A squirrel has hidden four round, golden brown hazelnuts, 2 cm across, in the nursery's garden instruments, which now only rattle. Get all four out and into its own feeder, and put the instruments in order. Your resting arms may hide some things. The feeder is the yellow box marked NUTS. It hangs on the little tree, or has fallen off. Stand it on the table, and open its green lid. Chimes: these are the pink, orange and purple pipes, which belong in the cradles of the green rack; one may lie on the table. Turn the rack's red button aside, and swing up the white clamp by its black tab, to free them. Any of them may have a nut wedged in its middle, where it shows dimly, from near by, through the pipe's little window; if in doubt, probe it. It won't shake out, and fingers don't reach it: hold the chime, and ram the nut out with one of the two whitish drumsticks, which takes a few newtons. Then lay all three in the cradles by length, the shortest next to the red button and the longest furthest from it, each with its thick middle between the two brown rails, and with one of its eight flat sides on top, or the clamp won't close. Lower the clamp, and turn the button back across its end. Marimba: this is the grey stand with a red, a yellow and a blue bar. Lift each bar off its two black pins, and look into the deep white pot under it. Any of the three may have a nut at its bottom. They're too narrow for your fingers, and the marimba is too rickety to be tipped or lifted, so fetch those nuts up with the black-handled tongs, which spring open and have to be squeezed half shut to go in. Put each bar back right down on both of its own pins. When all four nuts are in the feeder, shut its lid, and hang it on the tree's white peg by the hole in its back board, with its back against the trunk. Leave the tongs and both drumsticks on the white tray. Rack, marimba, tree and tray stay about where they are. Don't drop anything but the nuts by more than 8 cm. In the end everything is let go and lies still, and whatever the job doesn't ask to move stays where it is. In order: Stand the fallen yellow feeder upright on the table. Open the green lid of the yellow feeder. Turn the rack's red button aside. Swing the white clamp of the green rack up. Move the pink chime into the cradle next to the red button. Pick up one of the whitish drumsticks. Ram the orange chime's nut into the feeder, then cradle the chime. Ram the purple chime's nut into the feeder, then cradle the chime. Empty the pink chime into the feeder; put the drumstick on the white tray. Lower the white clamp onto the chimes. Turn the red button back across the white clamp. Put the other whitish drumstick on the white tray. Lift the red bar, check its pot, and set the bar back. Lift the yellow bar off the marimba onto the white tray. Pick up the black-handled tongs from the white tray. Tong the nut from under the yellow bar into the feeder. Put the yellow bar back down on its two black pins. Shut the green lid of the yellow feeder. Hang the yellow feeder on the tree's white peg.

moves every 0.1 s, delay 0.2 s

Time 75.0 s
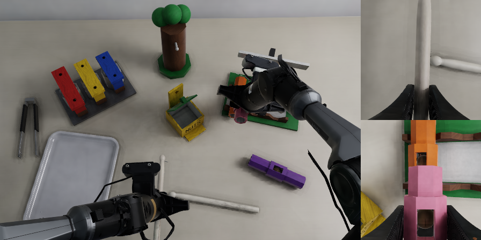C566 R536694346483596524595523477038 L487698287519595524598480502014

R467491478492497514490 L518477498493492488490
R464490477492496515490 L520475498493492487490
R462489476491496517490 L522472498492492485490
R469491479492496514490 L519474498494494487490
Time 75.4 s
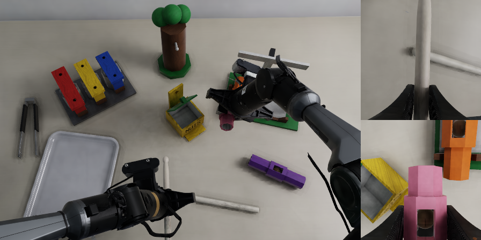C566 R526692341468594515591534477038 L492693286527595518595471514014

R466490478491496516490 L521470498493494485490
R463490476490495518490 L523466498492493484490
R470493480492496514490 L519471499494494486490
R467495479490495515490 L521466499494494485490
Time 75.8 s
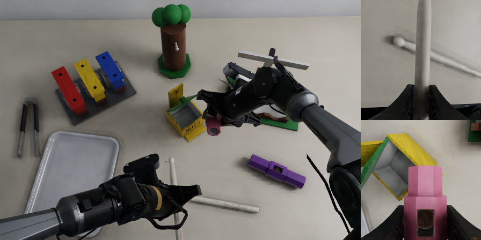C566 R516689336452588508585548476038 L498687285538592513588460525014

R466498478489495516490 L522463500494494484490
R472499480490496513490 L519467501495495486490
R481506487494497509490 L517467501496496486490
R490513492496498505490 L514469500496497487490
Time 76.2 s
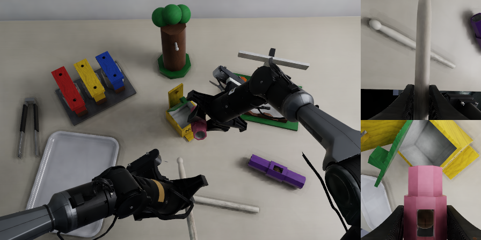C566 R506687332439579499577559475038 L504679285550586509579450535014

R494517494497498503490 L514469501497497488490
R495516496497499502490 L513471501498498489490
R496512496 L510475501498499491490
R497508497 L507482504499499493490
